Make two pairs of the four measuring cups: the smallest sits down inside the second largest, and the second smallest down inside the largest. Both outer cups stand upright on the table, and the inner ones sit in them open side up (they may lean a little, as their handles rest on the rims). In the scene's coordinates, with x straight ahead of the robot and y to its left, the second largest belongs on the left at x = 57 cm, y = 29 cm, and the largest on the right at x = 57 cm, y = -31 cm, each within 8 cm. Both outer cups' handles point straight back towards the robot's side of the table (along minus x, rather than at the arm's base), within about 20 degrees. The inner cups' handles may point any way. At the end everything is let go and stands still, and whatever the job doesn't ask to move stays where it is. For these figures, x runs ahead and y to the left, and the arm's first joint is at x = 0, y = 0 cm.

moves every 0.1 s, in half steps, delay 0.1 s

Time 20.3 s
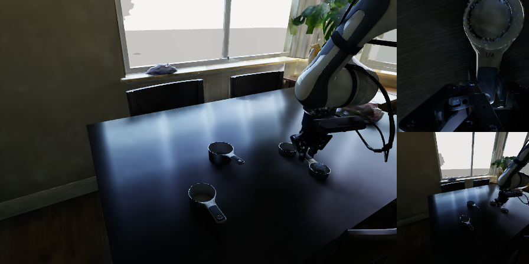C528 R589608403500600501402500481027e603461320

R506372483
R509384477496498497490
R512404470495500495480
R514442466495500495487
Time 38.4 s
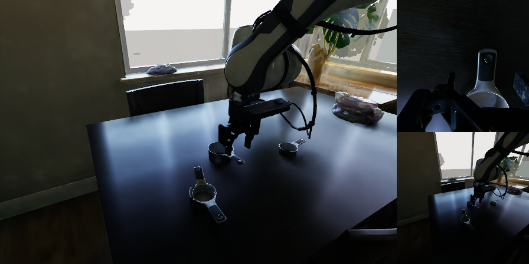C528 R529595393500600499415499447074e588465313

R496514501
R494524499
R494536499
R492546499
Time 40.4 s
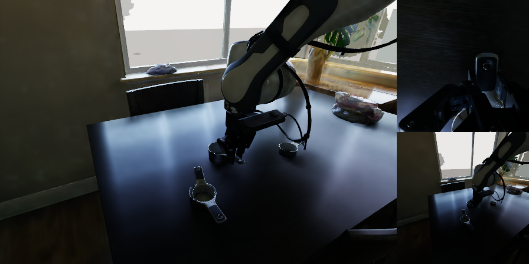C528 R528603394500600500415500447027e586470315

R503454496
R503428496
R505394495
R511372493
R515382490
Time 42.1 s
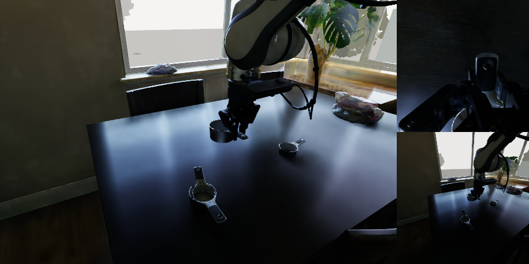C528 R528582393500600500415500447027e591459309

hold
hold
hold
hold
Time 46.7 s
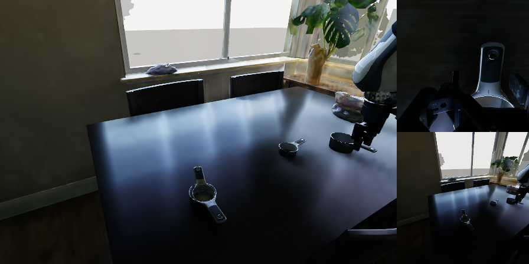C528 R642604414500600500412500453065e627461327

R500496498
R502496498
R502496498
R502496498
R502498498
R501498496
R502496498
R501498496
R501498496
R501498496
R501498496
R499498496
R499498496
R499498496
R499498496
R500498498
R500498498
hold
R500488498
R498480500
R494454501498502500500
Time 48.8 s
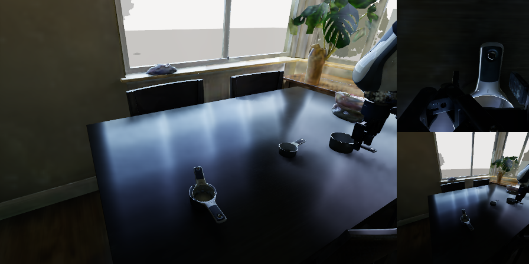C528 R642603414500600500412500453065e627460326

R490432501498506500500
R470424504496524501500
R450424506496544499500
R419442512496570499500
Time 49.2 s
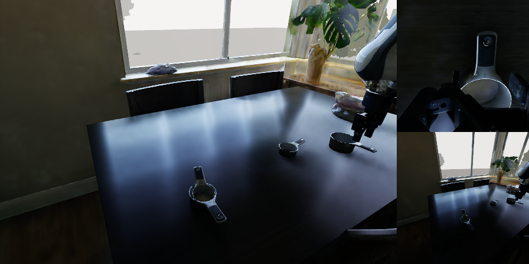C528 R640595416499600502409500458065e626456323

R394462522496592499500
R377484530494608499506
R370498539494616501506
R371516547496620499507
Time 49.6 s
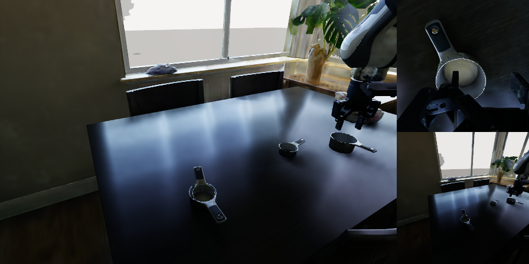C528 R624587417499600502400499501068e618454320

R374532552496622499500
R384556553496616497500
R392574554494608497500
R417580547494586497500
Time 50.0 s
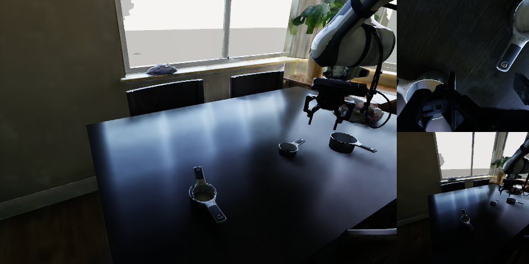C528 R604589422498600502418497557073e608459321

R439578542496566497500
R468562532496542497500
R485548524496524497500
R494530519496512499500
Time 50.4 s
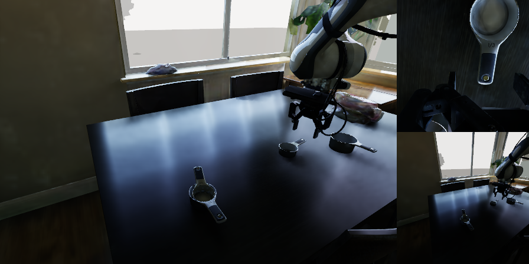C528 R595597426499600502439498579073e601468324

R498520514496508499500
R495516511496506499500
R495514509496504499500
R495516507494504499500
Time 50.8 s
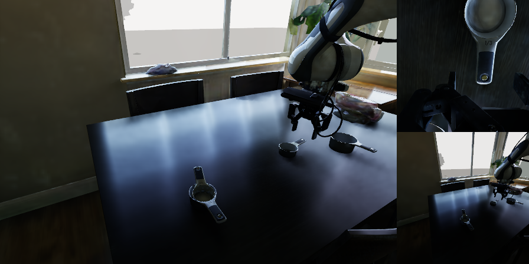C528 R595598427500600502441498581073e600470325

R495516507494504499500
R495516507
R497512506
R499508504
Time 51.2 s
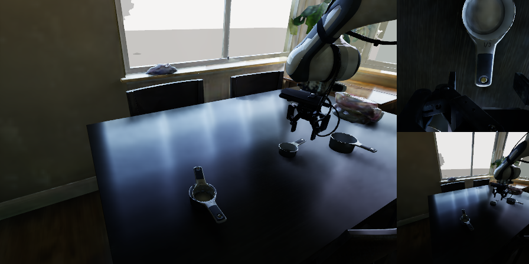C528 R595600427500600500443500582073e600471326

hold
hold
R502496500
R502496498
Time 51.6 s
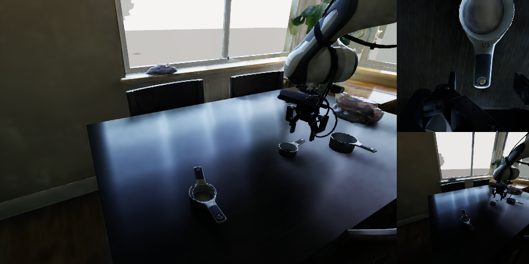C528 R594601428501600500443501582073e599473327

R502496498
R499496496
R499496496
R498496496
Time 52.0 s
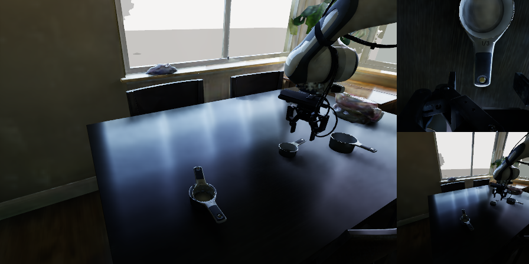C528 R595601428501600500443501582073e600473327

R498496496
R498496496
R495508495
R495520491
R493534489
R495548491
R498548496
R500544502
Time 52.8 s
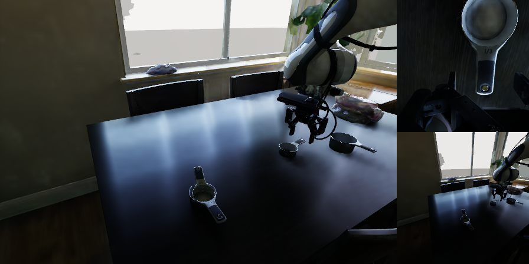C528 R593603426500600498443502582073e599474327

R503532508
R501522510
R502516512
R502512512
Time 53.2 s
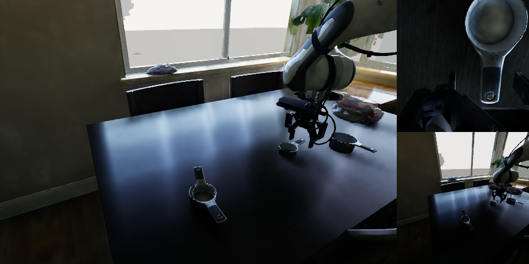C528 R594607425500600497443502582073e599475328

R502512512506500499460
R502512512506500499460
R501512510504500499460
R501510506502500500460
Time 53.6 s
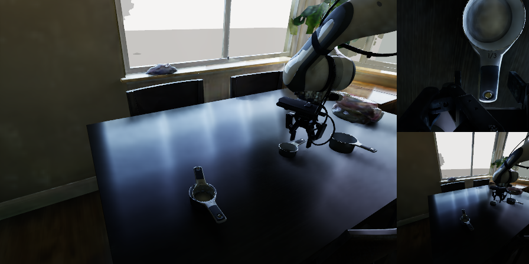C528 R594607426500600499443501582056e599476328

R501506504502500500460
R499500504500500500460
R498496502500500500467
R498496502500500500474
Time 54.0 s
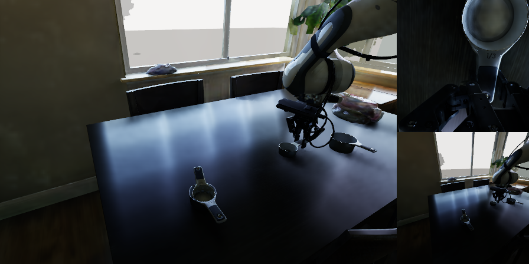C528 R594608427500600500444500583026e599477328

R498488500500500500474
R500480500500500500475
R500454498
R501428496
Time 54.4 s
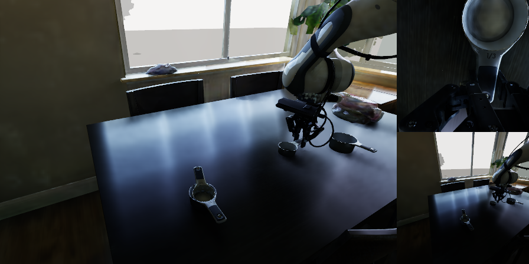C528 R593608427500600500443500582026e599476328

R503396494
R504374487
R507384479
R509404473495500495490
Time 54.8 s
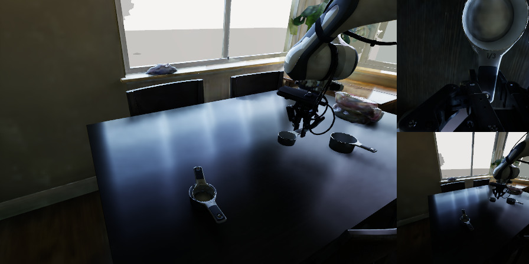C528 R592596430498600502444497583026e600472326

R510442468493500495490
R512470466493500493490
R514486466495500493490
R514492468495500493490
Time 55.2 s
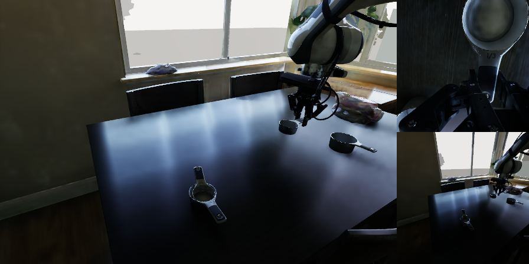C528 R592588430497600502443497582026e601467324

R512490470495500493490
R513486474497500492490
R509486477497502494490
R506488483
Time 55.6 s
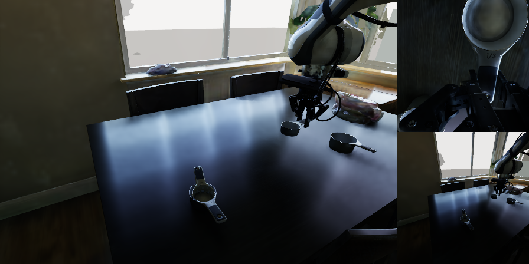C528 R593588429499600501443499582026e601466323

R502492488
R501496496
hold
R501502504
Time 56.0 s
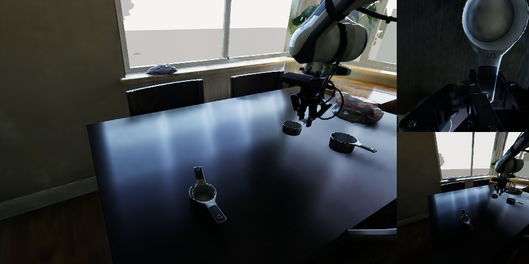C528 R594586426500600500444500583026e601464322

R501504504
R501504504
R499504504
R499504504
R499504504
R499504504
R499504504
R511502509502494498490
R522500511501490496490
R555498523507474491490
R583494534511462489490
R621492545518446486490
